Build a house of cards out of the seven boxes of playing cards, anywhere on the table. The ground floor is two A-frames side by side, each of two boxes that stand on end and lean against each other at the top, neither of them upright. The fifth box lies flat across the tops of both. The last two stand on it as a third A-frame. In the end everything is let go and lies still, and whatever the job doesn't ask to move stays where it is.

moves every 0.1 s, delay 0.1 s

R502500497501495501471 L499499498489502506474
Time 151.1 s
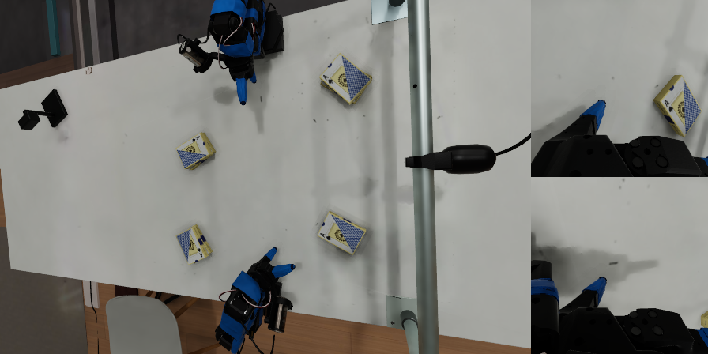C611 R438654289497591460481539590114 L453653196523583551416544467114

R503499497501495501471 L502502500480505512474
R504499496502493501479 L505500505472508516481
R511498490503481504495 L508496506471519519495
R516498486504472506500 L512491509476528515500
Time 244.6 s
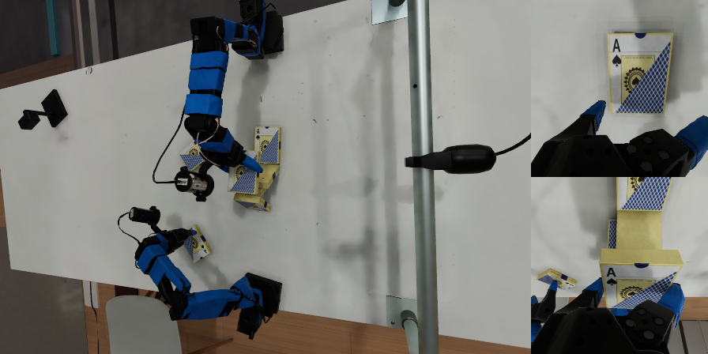C611 R432638241494583445400495504065 L386657197507600495586496552084

R466489503495513500490
R473493503497511500490
R474494505497510500490
R469494507497512500490
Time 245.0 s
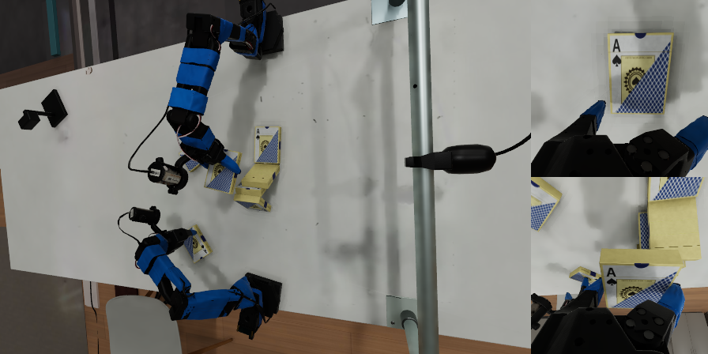C611 R421636243485581444402495518065 L386657197507600495586496552084

R470495507497512500490
R471499509498512500490
R470502512498513500490
R472502512498512500490
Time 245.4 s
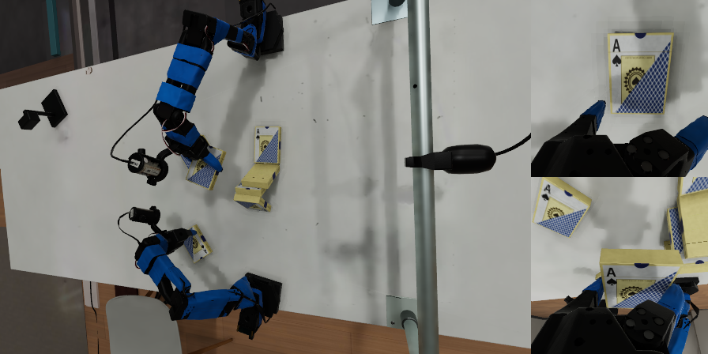C611 R410636246476581446406495533065 L386657197507600495586496552084

R474504512498512500490
R472507515498513500490
R475507515499512499490
R476506516498512499490
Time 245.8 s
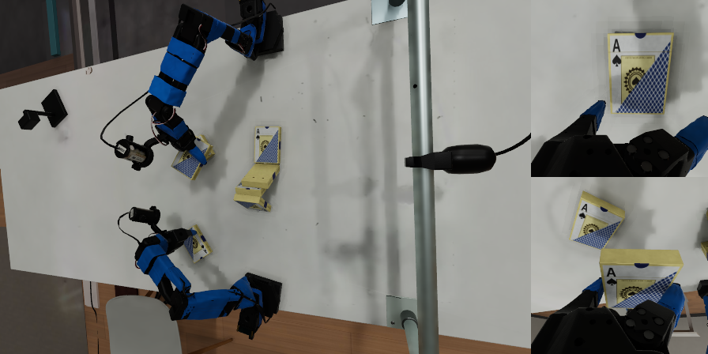C611 R398640252468581451413495548065 L386657197507600495586496552084

R474507518498513500490
R477507518499512500490
R479508518498512500490
R479510521498513500490
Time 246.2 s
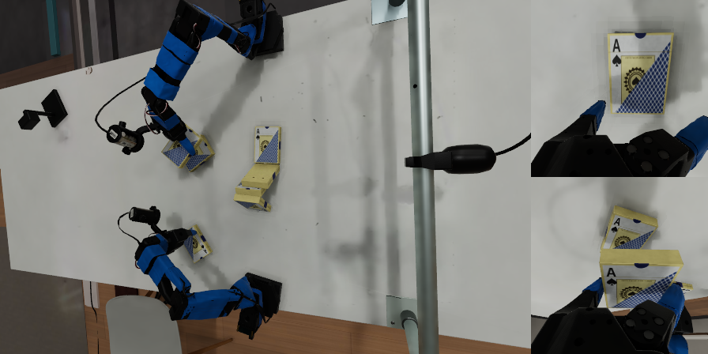C611 R390643259462582456420495560065 L386657197507600495586496552084

R481509521499512499490
R484509522498512499490
R484511525498513500490
R486510523498512499490
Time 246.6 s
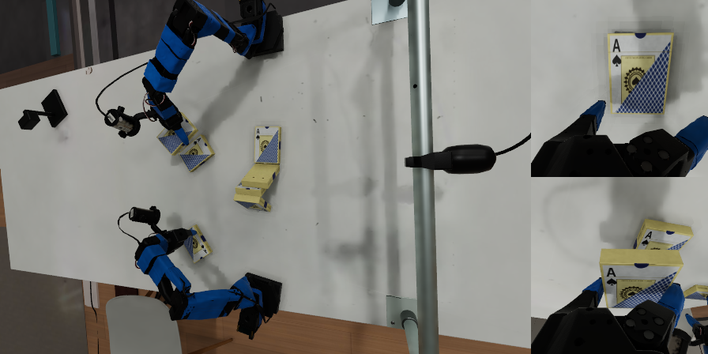C611 R382649269456582463431495572065 L386657197507600495586496552084

R488511523498513499490
R489513526498514500490
R492511523498512499490
R495510521498511499490
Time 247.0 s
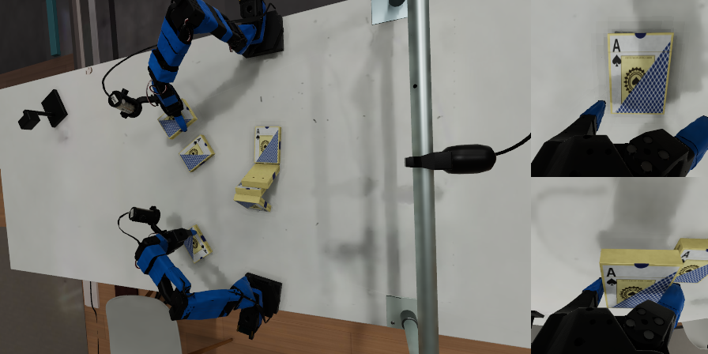C611 R378655279453583471443496582065 L386657197507600495586496552084

R496511522498510500490
R498509517499508500490
R501508512499506499490
R501508510498506499490
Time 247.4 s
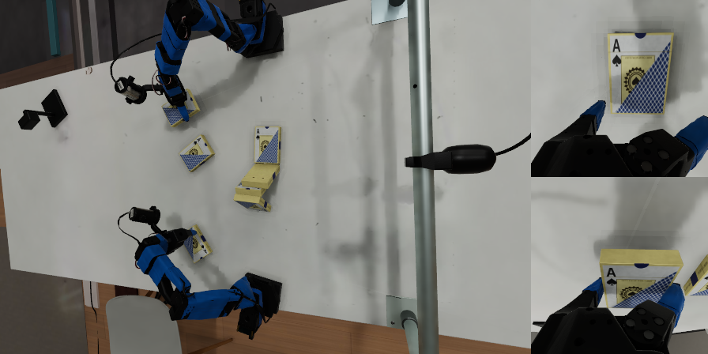C611 R378660286451584476451496587065 L386657197507600495586496552084

R501507509499506499490
R502506506499504498490
R503508505500503497490
R503508504500503497490
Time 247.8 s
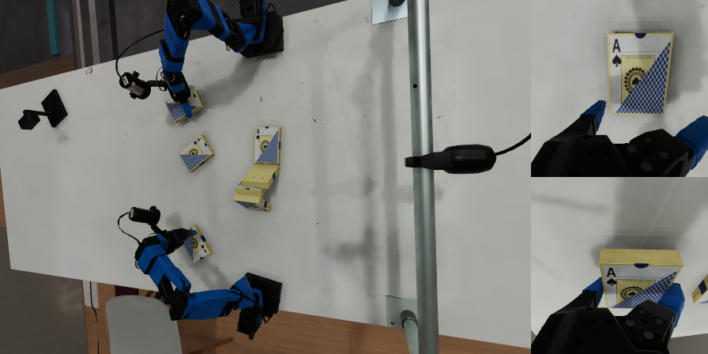C611 R379663290451585479455496589065 L386657197507600495586496552084

R501504502499503498490
R500504501499503498490
R501505502499503498490
R502506502500503497490
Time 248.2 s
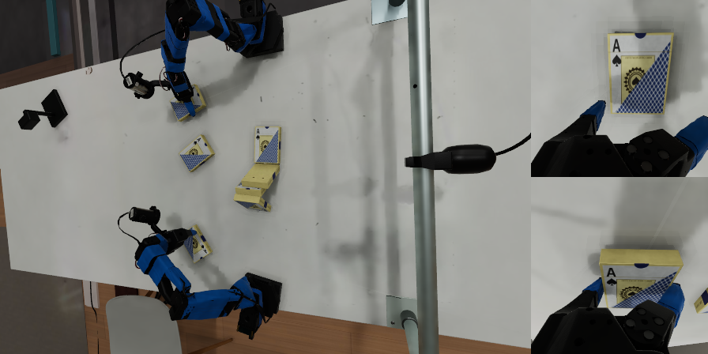C611 R380666291454587480455497589065 L386657197507600495586496552084

R501503501499503498490
R500503501
R500503501499502499490
R501503501
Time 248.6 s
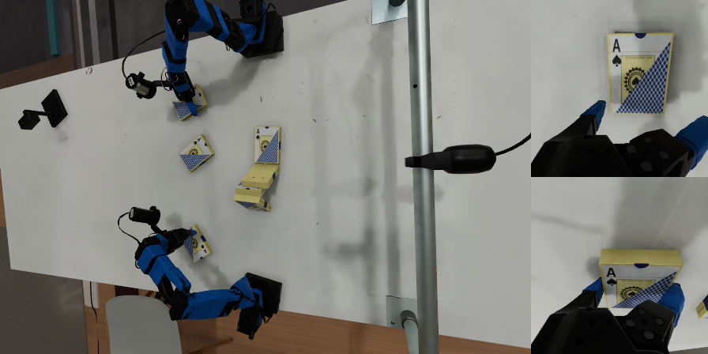C611 R381667291456588481456497590065 L386657197507600495586496552084

hold
hold
hold
hold
hold
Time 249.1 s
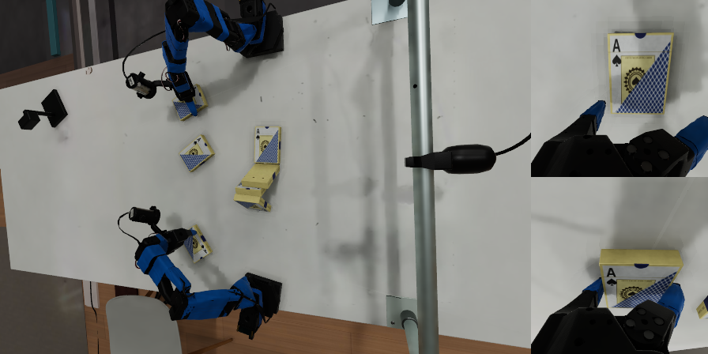C611 R381667291456588481456497590065 L386657197507600495586496552084

hold
hold
R500500500500500499514
R500500500500500499514
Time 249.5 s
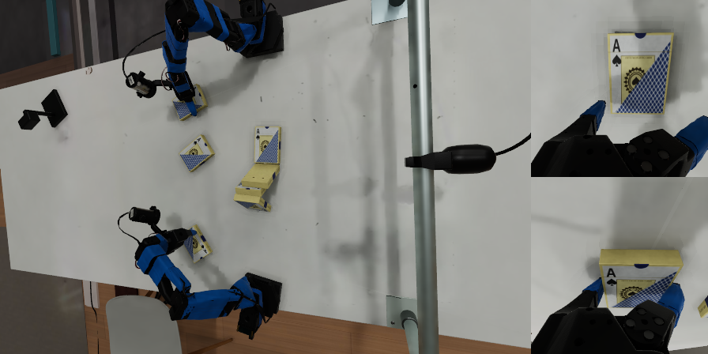C611 R381667291455587481457498590065 L386657197507600495586496552084

R500500500500500500512
hold
hold
hold
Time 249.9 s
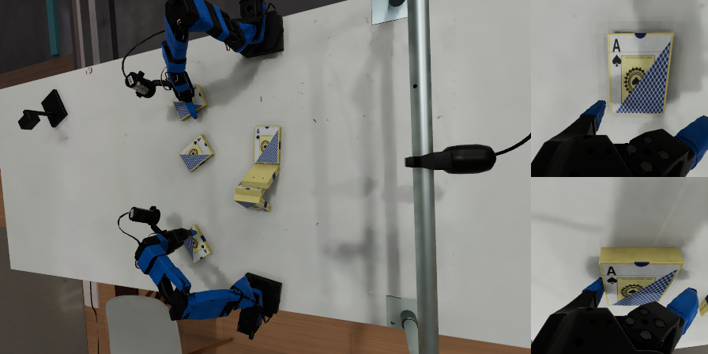C611 R380667291455587481458498591077 L386657197507600495586496552084

hold
R500500501500501500508 L500497500500499501500
R499499502500501500508 L500493501501499502500
R499496504500502500505 L501485504503498505500
R498494505 L501478507505498508500
R498488504500502500500 L501475514508498511500
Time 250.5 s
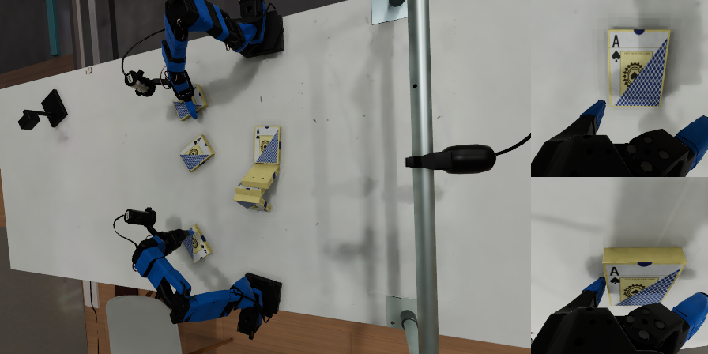C611 R380666292455587482459498591084 L385653197502600499585499553084

R499484503 L502473521511498513500
R499481499498504500500 L502470529514499516500
R500482497496506499500 L502469535517499516500
R504486490492513496500 L507471538518501514500
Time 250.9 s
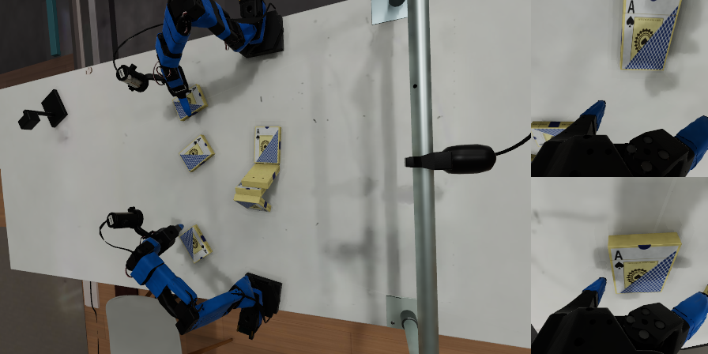C611 R381661293457589483464500593084 L386642206484598514582506557084

R507489484488518493500 L510473539519502512500
R510492480487522490500 L519476540517504508500
R511493478485526488500 L525480539516506505500
R513495478486527487500 L532484535513510503500
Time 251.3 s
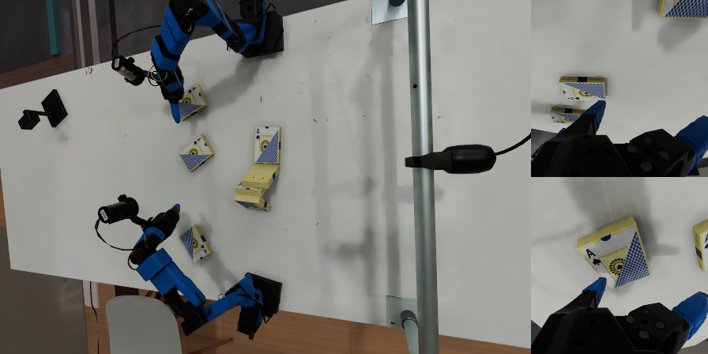C611 R384657287462591481498519598084 L391633222472589536584504555084

R515496479487527487500 L536488532510512501500
R516497480488527487500 L540492527507514500500
R516497481490527487500 L542494522504516500500
R516497483491528487500 L544497518502517500500
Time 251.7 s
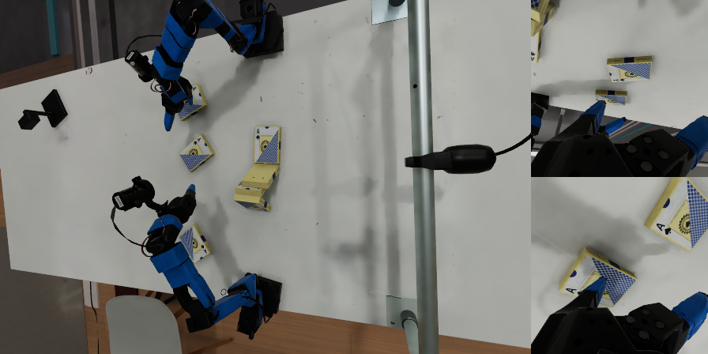C611 R389655279471593479544533584084 L406629234479584550592500539084

R518497484492528487500 L545497515501517500500
R519498485493528487500 L546497512501517500500
R519499486494529487500 L547498509501517500500
R521499487495529487500 L547499505501517500500
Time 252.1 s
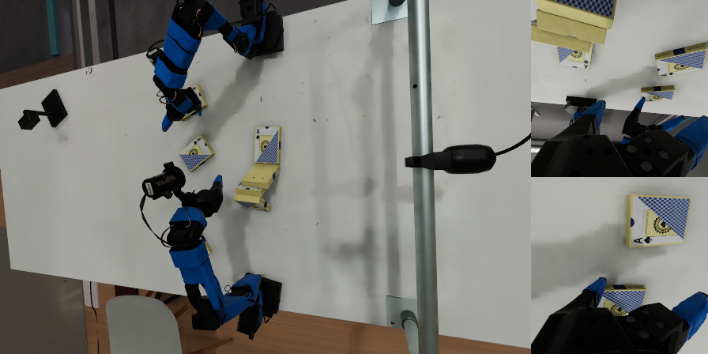C611 R396653272479595478581530550084 L424628240492582556599500514084

R521499488496529487500 L546499502501517500500
R522499489497529488500 L539505499498514500500
R522499491498530488500 L532509498496511500500
R523499492499530489500 L520516498494507500500
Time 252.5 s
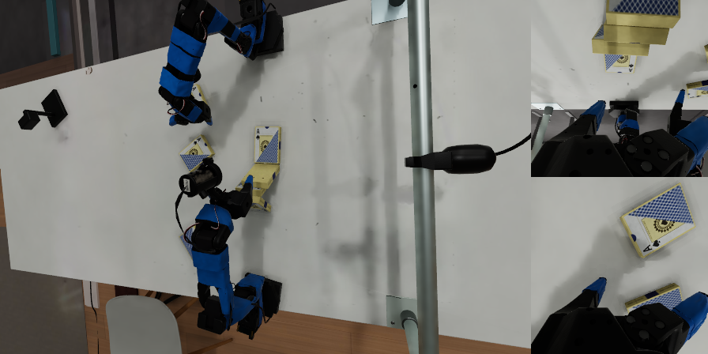C611 R403653268487597480599514505084 L442629241505583556600500492084

R524499492500530489500 L512523498491504501500
R523499494501527491500 L506524498490501501500
R521499495501524492500 L504524498490500501500
R515499497501517495500 L503516499493500500500
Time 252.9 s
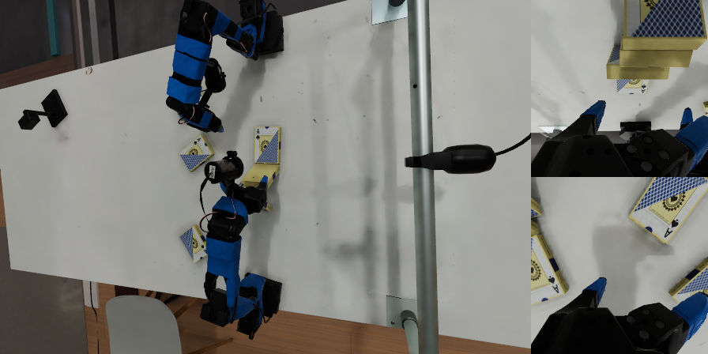C611 R411652266493598483594501465084 L445637240506589546599500487084

R511500497501510497500 L503510499496500500500
R506500498501505498500 L504503500
R503501499 L504501500
L503501500
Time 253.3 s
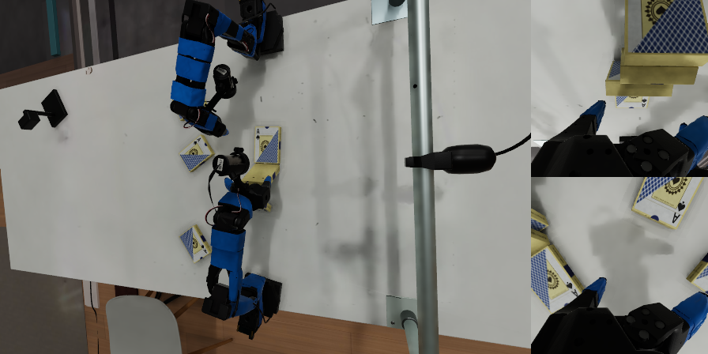C611 R414652265495599485585496448084 L445642240505592539599499488084

L502500500
L503500499
L503500500
hold
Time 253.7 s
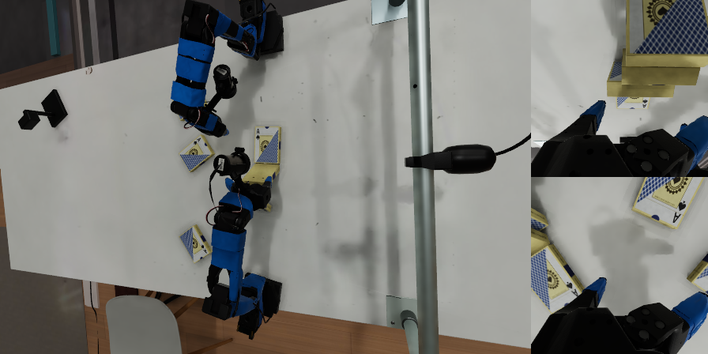C611 R415652265496599486585496448084 L446642240506592539599499487084

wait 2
L499501499499500500500
L499503499
L498506498497500501500
L497508497495499501500
L496509497495499501500
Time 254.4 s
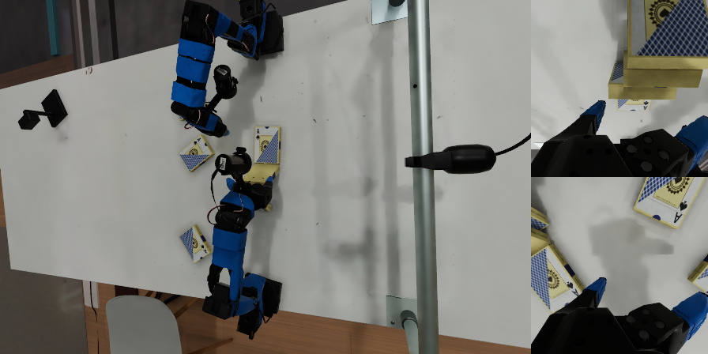C611 R415652265496599486585496448084 L446644239505593537599499487084

L495507498496499501500
L496505498497499501500
L498505498497499500500
L497505498497499501500
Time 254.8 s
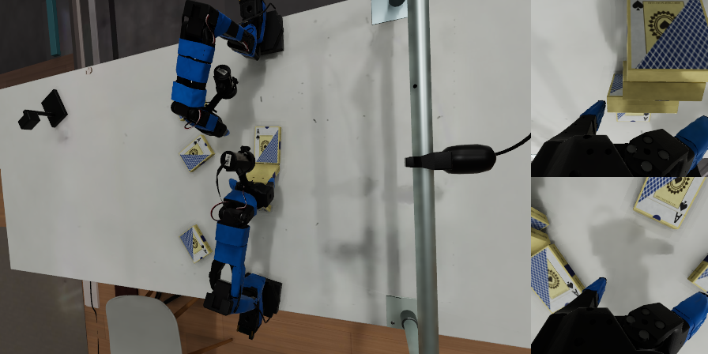C611 R415652265496599486585496448084 L446647239505595532599499487084

L497505498497499501500
L497504499
L498503499499499500500
L498502500
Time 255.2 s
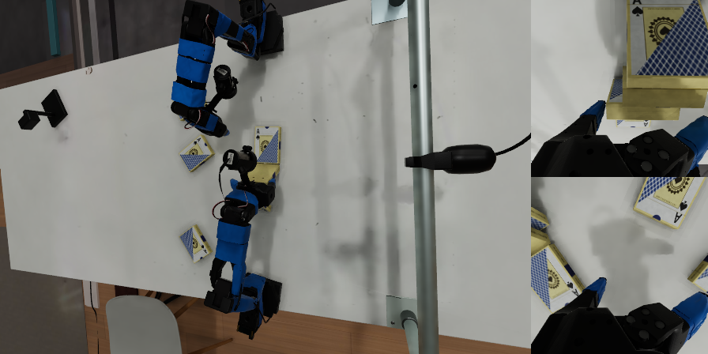C611 R415652265496599486585496448084 L446648238504595530599499488084

L498501500
L497501500
L498500500
L498500500
L498500500
L498500500
L499501500499500500495
L499501500499500500494
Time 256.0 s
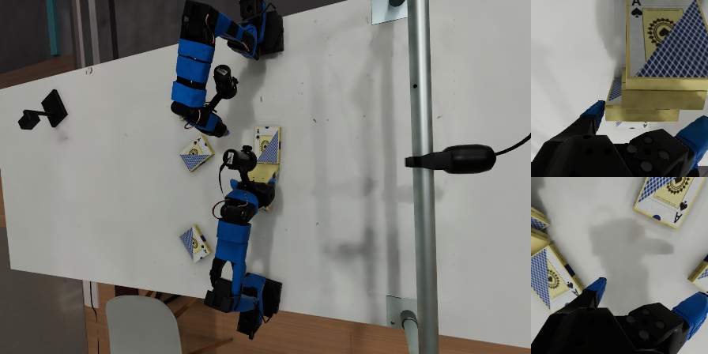C611 R415652265496599486585496448084 L445649238504596529599499488084

hold
L500500500
L500500500500501500495
L499500500499500500495
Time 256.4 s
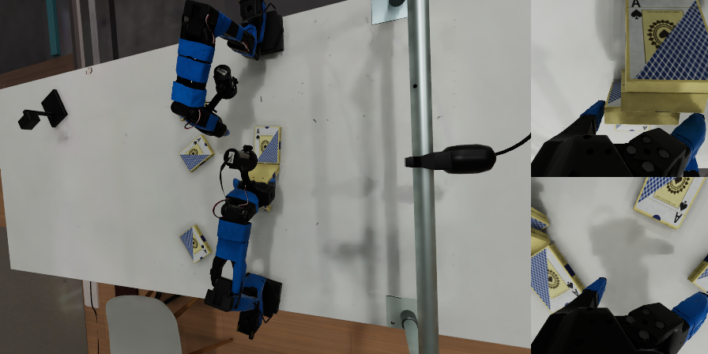C611 R415652265496599486585496448084 L445649238504596528599499488079

hold
hold
hold
hold
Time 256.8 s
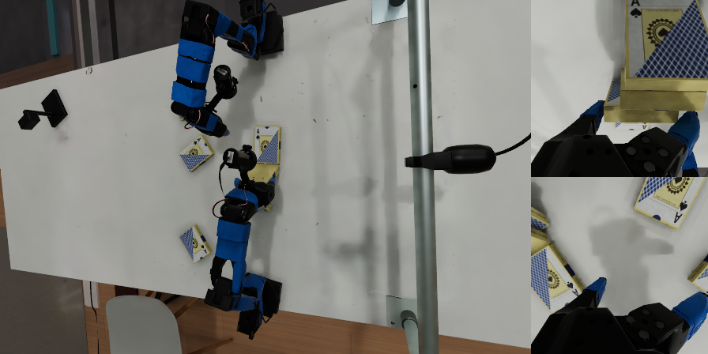C611 R415652265496599486585496448084 L445649238504596528599499488075

L500501499500500500494
L500500500500500500494
hold
hold
hold
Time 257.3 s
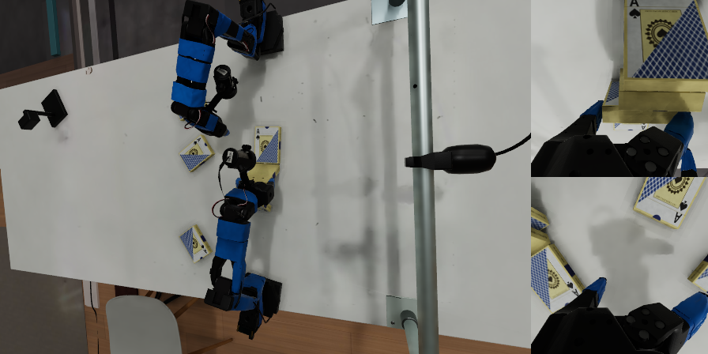C611 R415652265496599486585496448084 L445649238504596528599499489070

hold
L501500500500501500494
L501500499500501500494
L501501499500500500495
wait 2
L500499501500500500460
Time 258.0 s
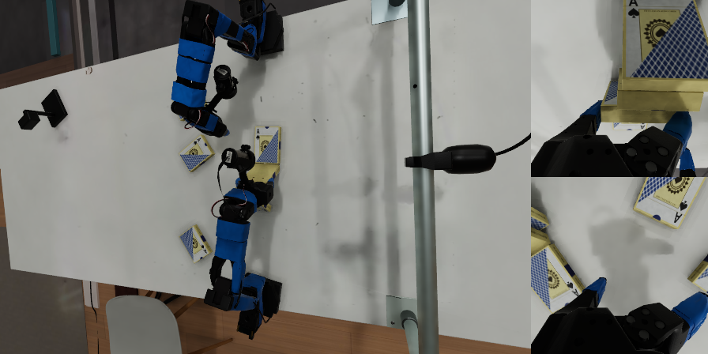C611 R415652265496599486585496448084 L445649238504596528599499489069

hold
hold
hold
hold
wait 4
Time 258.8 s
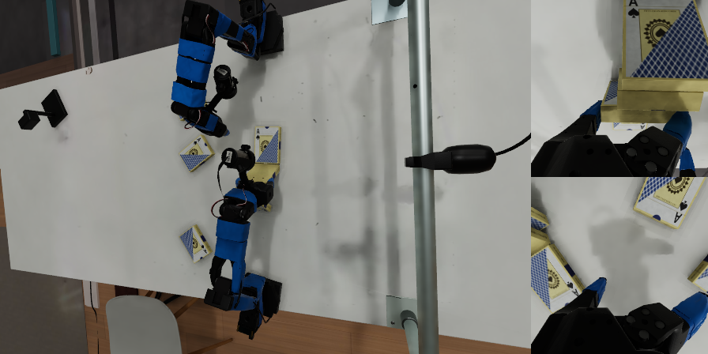C611 R415652265496599486585496448084 L445649238504596528599499489069

L499499500501500500490
L500497500
L500493502503500500490
L500489504506500499490
L500484504508499499490
L500478505510500499490
L502474506512501499490
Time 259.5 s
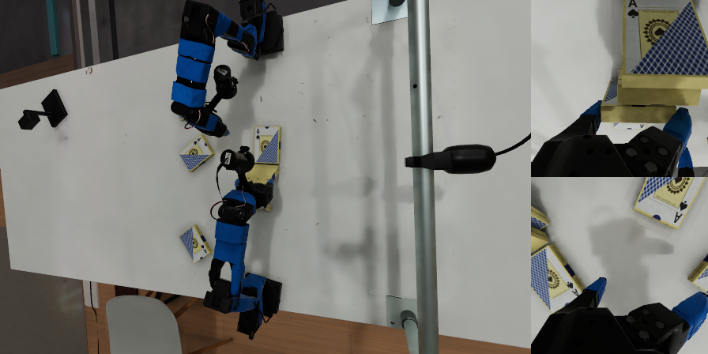C611 R415652265496599486585496448084 L445647238504595530599499489069

L505472506513502498490
L514476503511505498490
L523481500509508498490
L533486497507512498490
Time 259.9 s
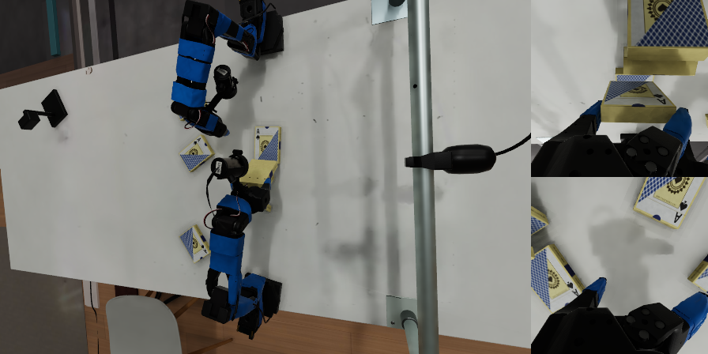C611 R415652265496599486585496448084 L448639239507591540599499485069

L534489495506514499490
L523492497504510499490
L522493499507508497490
L528493499510510496490
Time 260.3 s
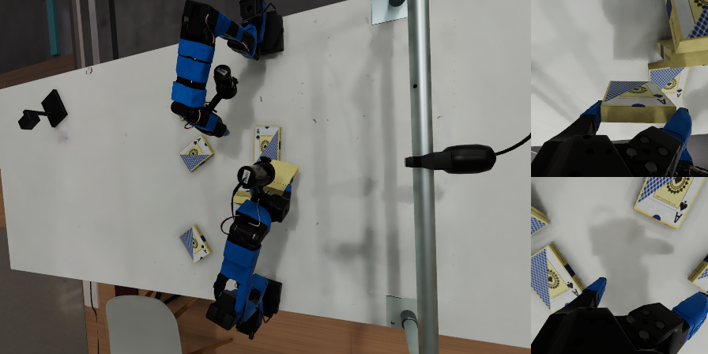C611 R415652265496599486585496448084 L459638237514590541596499471069

L533496499513512495490
L529498503516510493490
L527500504517509492490
L528500504517509492490
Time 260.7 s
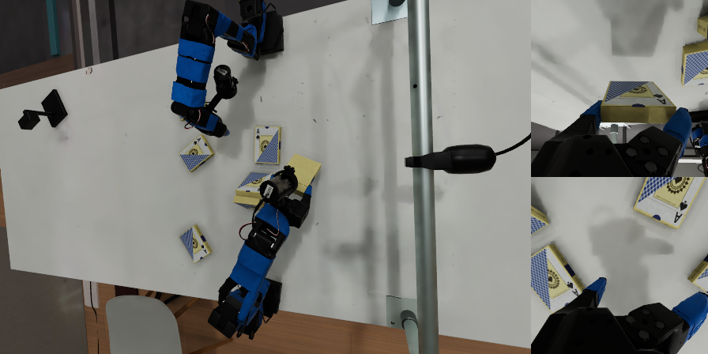C611 R415652265496599486585496448084 L470640237526581552590499457069

L528500503517509491490
L528500501516509491490
R502500500499499500500 L523504496513508493490
R503500499500498500500 L520505492512508493490
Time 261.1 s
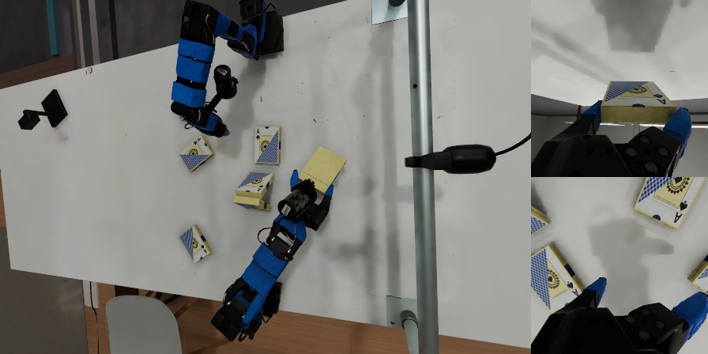C611 R415652265496599486586496448084 L481642238541565564585499447068

R510501496500495500500 L514505487510507494490
R514501494499492500500 L511506483508507495490
R521502494500488500500 L509506482508507495490
R525503493499487500500 L509503482509507494490
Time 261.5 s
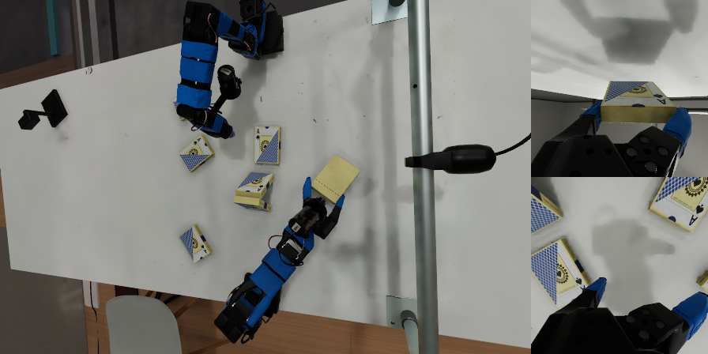C611 R420652263497599485590496456084 L486648232550557565579500439068

R527504494499486500500 L507503481508507495490
R527503495500486500500 L506503482507507495490
R527503498500485500500 L504502482507506495490
R527504498500485500500 L501502481506506496490
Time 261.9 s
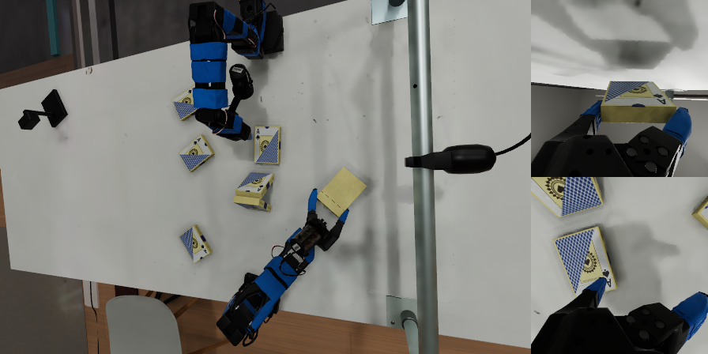C611 R431653260500599484597496474084 L488651224559548565574500433068

R527505500500486500500 L498501481505505497490
R525504501500487500500 L497500483504504497490
R516503502500491500500 L499497490503503498490
R512504502500493500500 L499496491504503498490
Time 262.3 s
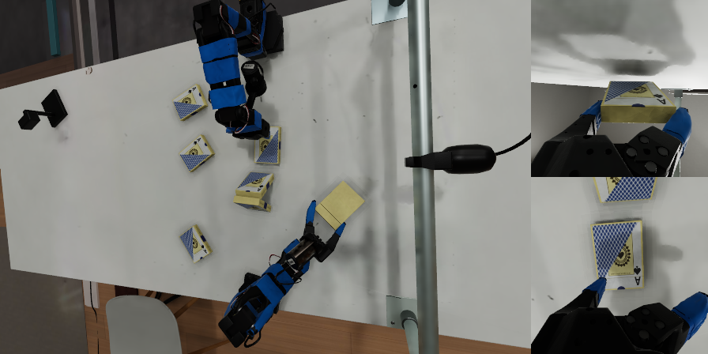C611 R441654260503599484600496492084 L486654217563545563570501429068

R512506502500493500500 L499496489505504497490
R511505502500493500500 L499496489504503497490
R506506502501496500500 L499496491504503497490
R503506501 L499497493503502498490
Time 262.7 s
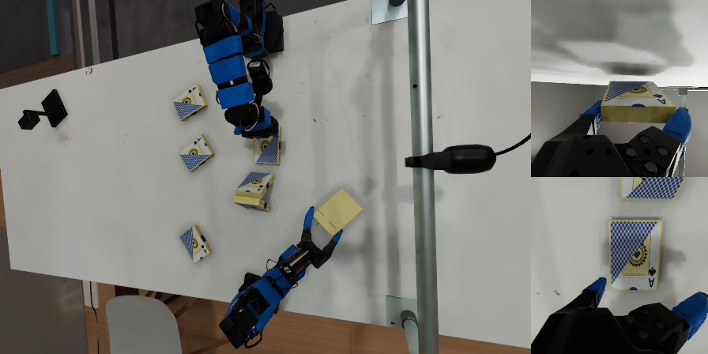C611 R446656260504599483600496499084 L485654213566543562568502427068

R502507501501498500500 L500497494503502498490
R502506501 L500497494503502498490
R501504502 L501496495503502498490
R501504501 L500497496503502498490
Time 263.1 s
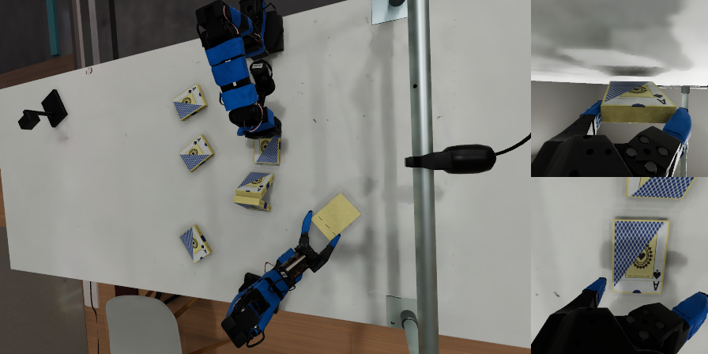C611 R447658260504599484600496501084 L484655210567542561566502425068

R501505501 L500497496503502497490
R500504501 L501496497502502498490
R500502501 L502495499502501498490
L503495500503501498490
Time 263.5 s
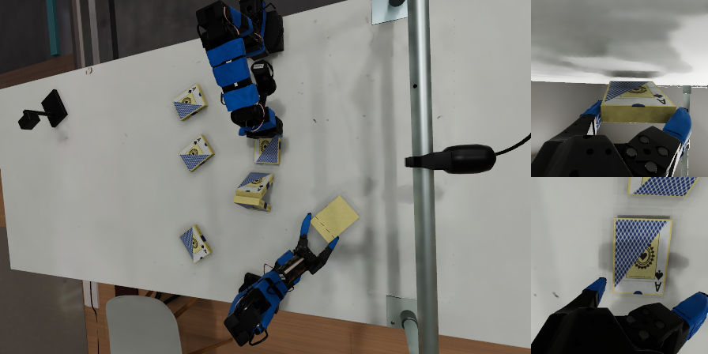C611 R447659260504599484600496501084 L483655209568541561566503425068

L503494500503501498490
L503494500502501498490
L503495500502501498490
L502496500
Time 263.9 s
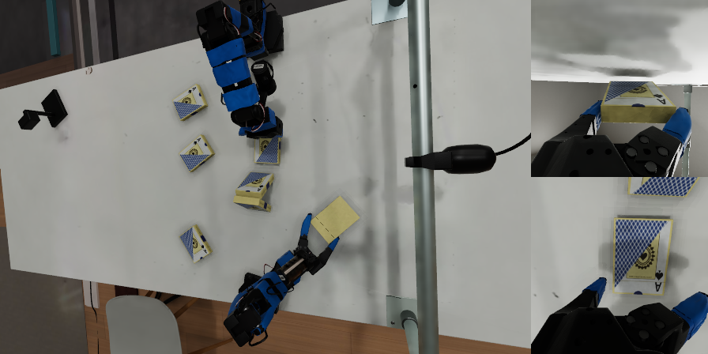C611 R447659260504599484600496501084 L483655209569540561565503424068

L501497500
L501497501
hold
hold
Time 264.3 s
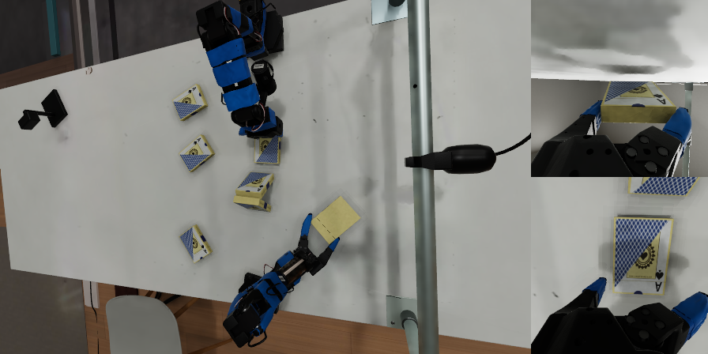C611 R447659261504599484600496501084 L483654209569539561565503424068

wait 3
R500502500 L500501500
R500504500 L500502499
R500507501 L500503500
R500510501 L500504500
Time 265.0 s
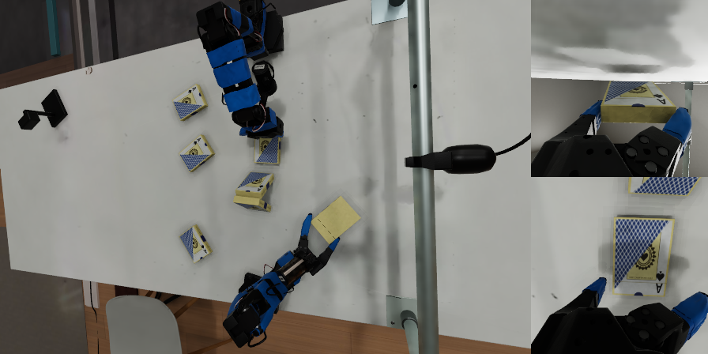C611 R447660260504599484600496501084 L483654209569539561565503424068

R498511501501501500500 L500505500
R496511501501503500500 L501504500
R494509502501503500500 L501504501
R494508503501503500500 L501503501
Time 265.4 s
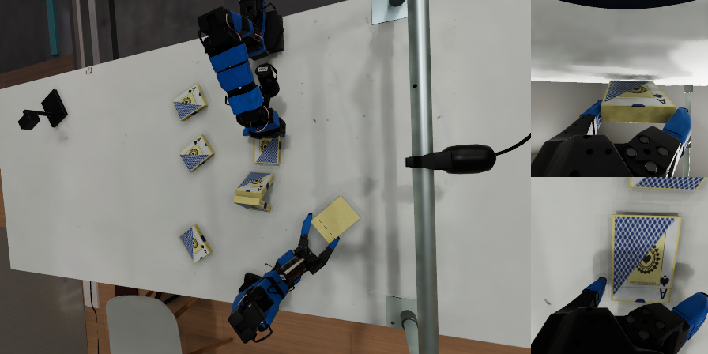C611 R447665261504599485600496501084 L483656208569540561565503424068

R495505501500503500500 L500503501
R496505502 L501502500
R496505502 L501503500
R496505503500503500500 L500504500
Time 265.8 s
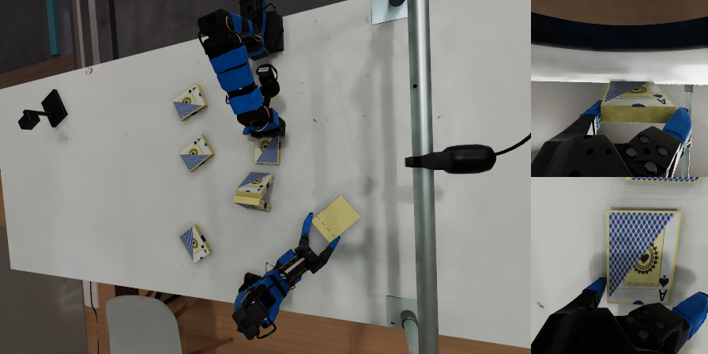C611 R446667261504599484600496500084 L483657209569539561565503424068

R496506504 L500503500
R497507506503502500500 L500503500
R496507507504502500500 L500503500
R496506507504502500500
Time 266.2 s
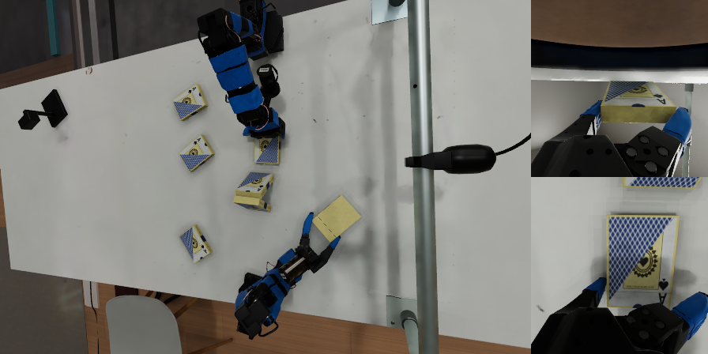C611 R446666260505598480600495500084 L484657209570538561565503424068

R496506507504502501460 L500502500500500500515
R496506507504502501460 L500502500500500500515
R497506507504502501460 L499502500499500501514
R498506507504501501460 L499502499499500501505
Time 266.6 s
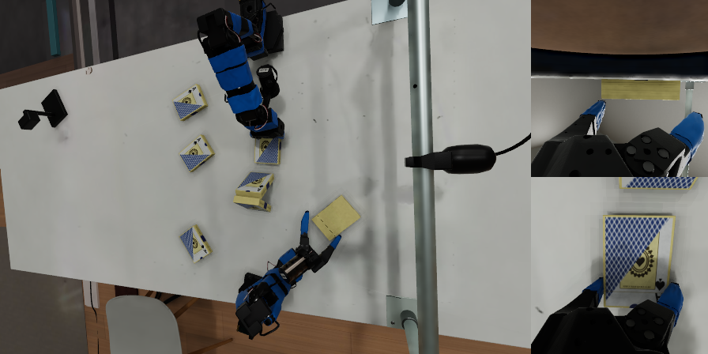C611 R445666260504598480600495499064 L484657209570536562565503424080

R498506506504501501460
R499505506503501500460
R499505505503501500490 L499502499
R499504504
R499504504
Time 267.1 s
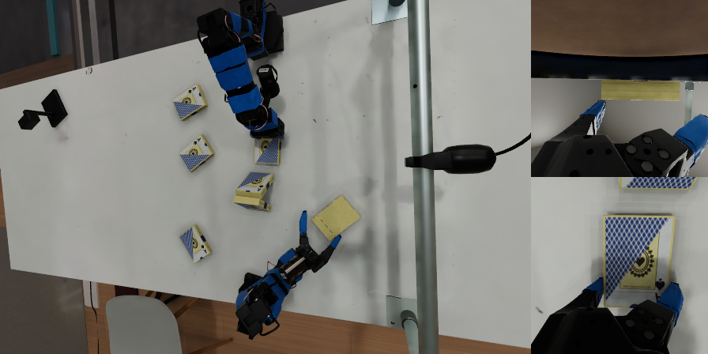C611 R445666260504598479600495499064 L484657209570536561565503424082

R499504504
R499504504
R499504505
R499504505
R499504505
R499504504
R499504504
R499504504
R499504504
R499504505
R499504504
R499501505 L500497501501500499500
R498497505502501500490 L501492502502500497500
R498488505500501500490 L502487503503499496500
R498480506499501500490 L503483504504499495500
R498472501494497500490 L500486503501499499500
